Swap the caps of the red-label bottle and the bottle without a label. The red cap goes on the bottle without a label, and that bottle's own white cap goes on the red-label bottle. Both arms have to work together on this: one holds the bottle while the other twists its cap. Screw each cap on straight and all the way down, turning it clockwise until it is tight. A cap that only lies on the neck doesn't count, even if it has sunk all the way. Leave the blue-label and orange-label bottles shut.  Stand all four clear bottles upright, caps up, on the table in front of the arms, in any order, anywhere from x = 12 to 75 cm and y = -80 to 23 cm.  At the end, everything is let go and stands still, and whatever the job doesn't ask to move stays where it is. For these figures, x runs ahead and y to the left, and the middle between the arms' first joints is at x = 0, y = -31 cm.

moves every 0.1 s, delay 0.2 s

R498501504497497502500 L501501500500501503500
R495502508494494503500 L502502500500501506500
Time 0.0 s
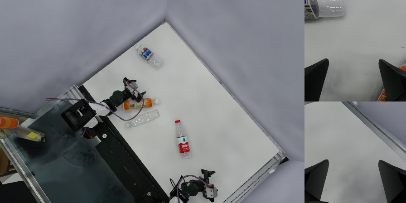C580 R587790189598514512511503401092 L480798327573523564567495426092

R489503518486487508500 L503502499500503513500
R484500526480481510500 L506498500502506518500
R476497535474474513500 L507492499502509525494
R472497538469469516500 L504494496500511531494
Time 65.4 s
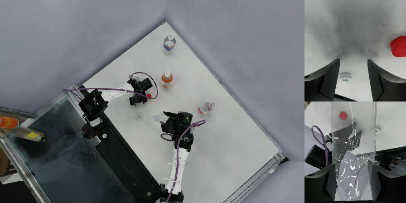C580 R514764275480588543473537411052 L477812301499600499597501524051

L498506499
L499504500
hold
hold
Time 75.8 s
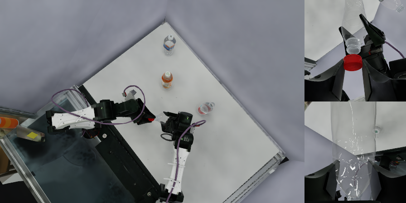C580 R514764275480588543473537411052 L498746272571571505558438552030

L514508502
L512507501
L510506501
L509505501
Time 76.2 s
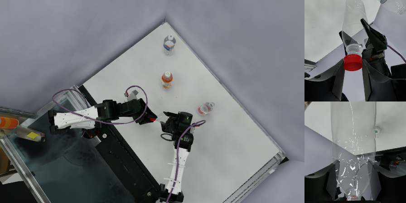C580 R514764275480588543473537411052 L500748272571571505558438552030

L507507502
L507508501508507500490
L507508502517515501490
L507508502524521501490
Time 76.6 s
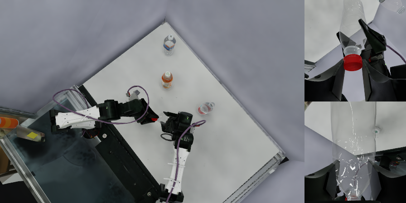C580 R514764275480588543473537411052 L502749272572570504558437552030

L506505501528525501490
R499496502 L505504502531527501490
R499495503503499500490 L505503503531528502490
R498495503503499500490 L505504503532528502490
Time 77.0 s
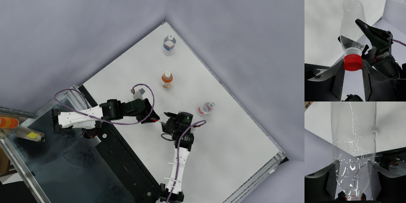C580 R515765274481589541472535411052 L503751272571570504566431528030

R498495503503499500490 L505504502532529502490
R497495502 L504505502532529502490
R496495501 L503506502532528503490
R496495500 L503506502532528503490
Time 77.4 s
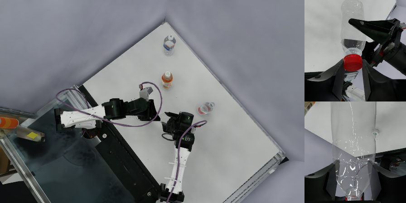C580 R516765274481589542471536411052 L504751272572569505569429490030

R496495499 L503507502532528503490
R496494500 L504506502532528503490
R496494500 L504507502532528503490
R496494500 L504507502532528504490
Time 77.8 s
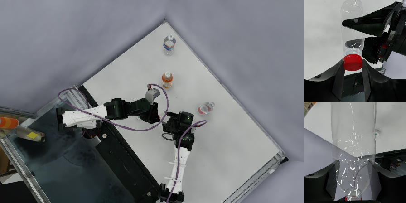C580 R516766275481589542471536411052 L505751272572569505562438453030

R496494500 L504508503533528504490
R496494500 L504508503533528504490
R497495500 L505509504533528504490
R497495500 L505508504532527503490
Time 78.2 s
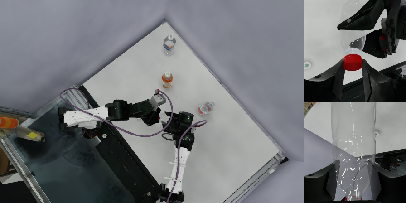C580 R516766275481589542471536411052 L505751272572569504546457422030

R497495500 L505508504532527503490
R497495500 L505507504532527503490
R498495500 L506507505532527503490
R499495500 L506507505532526503490
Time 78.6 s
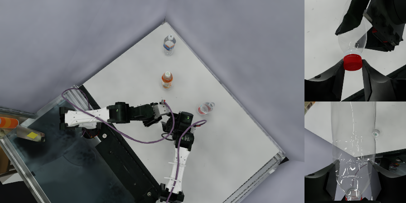C580 R515766275481589542472536411052 L505752272572569504522483404030

R500495500 L506507505532526503490
R499495500 L507507505532526503490
R499495500 L507507505532527503490
R499495499 L507507505533528503490
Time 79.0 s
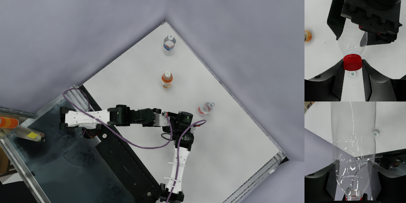C580 R515766275482589542473537411052 L505752272572569504496511401030

R499496498 L507507504533528503490
R499497498 L508507504533528502490
R499497497 L508508503533529502490
R498497497 L508507503533529501490
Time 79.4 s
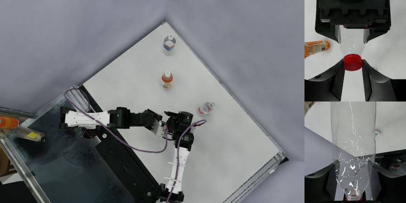C580 R515765275482588543473538411052 L505752273571570505470536412030

R498497497 L509507503533529501490
R498497497 L509507503533529501490
R498497498 L509507503533529501490
R498498498 L509507503533529501490
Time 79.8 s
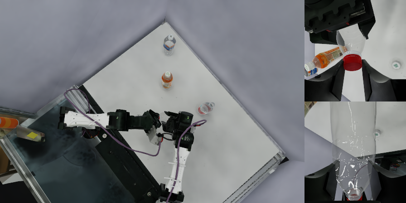C580 R515765275482588543473538412052 L505752273571570505448557436030

R498498498 L509506503533529501490
R498498498 L509506503533529501490
R497499496 L500500500500500500490
R496501495499496500490 L500500500500500500490
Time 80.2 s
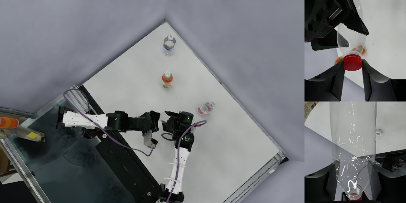C580 R516764276482588544470538413052 L505752274572569506436570467030

R496502496499496500490 L500501499496497500490
R498503499499497499490 L502502500
R498503499 L502502501
R499503500 L502502501
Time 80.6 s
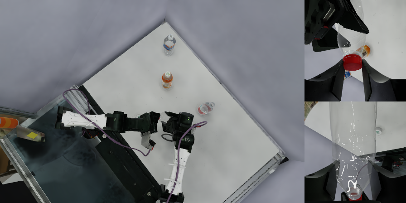C580 R515763275481588544470537412051 L505751273572569506435571473030

R499503501 L502502501504504500490
R499503501 L502502501510509501490
R499503501 L502503501516514501490
R499504501 L502504501521518502490
R499506500 L502505501519517502490
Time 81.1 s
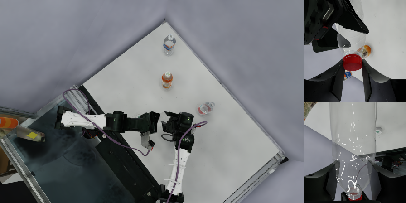C580 R515763275481588544470538412051 L505751273573568506434572476030

R500507500 L503506501515513502490
R500508500 L503507501510508502490
R500507499 L503508501507506502490
R500508499 L503508501506505501490
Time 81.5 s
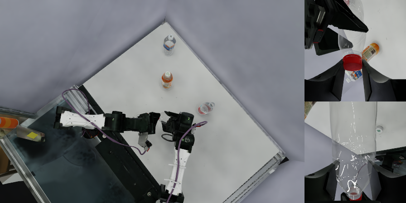C580 R515762275481587545470539413051 L505750274573568506433573491030

R500508499 L503508501506504501490
R500508499 L503508500505504501490
R500508499 L503507500505504501490
R500508499 L503508501505503501490
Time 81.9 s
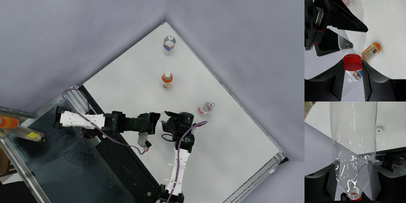C580 R515762275481587545471539413051 L505750274573568506432573493030

R500508499 L503508501505503501490
R500508499 L502508501505503501490
R500508499 L503508501504503501490
R500508499 L503508501504503501490
R500508499 L503508501504503501490
R500508499 L503508500504503501490
R500508499 L503508500504503501490
R500508499 L503508500504503501490
R500507499 L500505501504503501526
R500508499 L498503501504503501526
R500508499 L489494500504503501525
R512508503498505498490 L479485499
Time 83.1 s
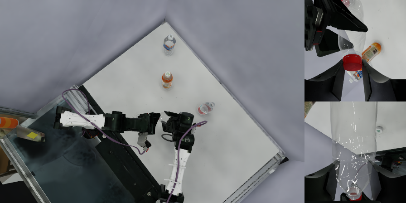C580 R513762275479587545474539412051 L505750274573568505432573496041

R523508505498509497490 L469474498500498499500
R522508505499509496490 L461462498497495498500
R521508505499509496490 L462464500492487498500
R518508505499507497490 L465475504486478500500
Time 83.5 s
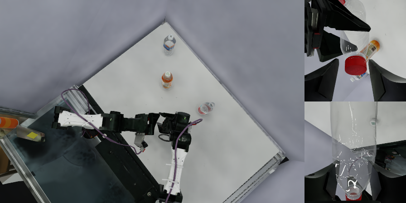C580 R509762273474587542478538410051 L500748273571571505429571500055

R519508500498506500490 L472496507480467503500
R520508495498504503490 L477510508475459505500
R533509484497505509490 L481517508473453504500
R543510474496505514490 L483520508472450502500
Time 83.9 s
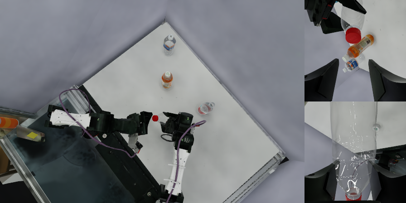C580 R514762274479587544473538411051 L492740273571570509432571481055

R553507464497506520490 L482520508472448499500
R557501458500506524490 L481518508473447497500
R553499453502507528490 L481519509474446496500
R549498452504508530490 L481520510475445496500
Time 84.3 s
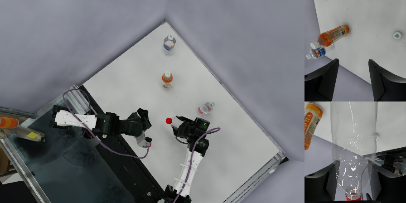C580 R533767268475587543458530414051 L488747274560577519445557439055

R546499453507509532490 L480525513475444496500
R545498456509511533490 L479529515476444496500
R546501458512514534490 L478537515476444497500
R548506460513516535490 L476545513477445500500
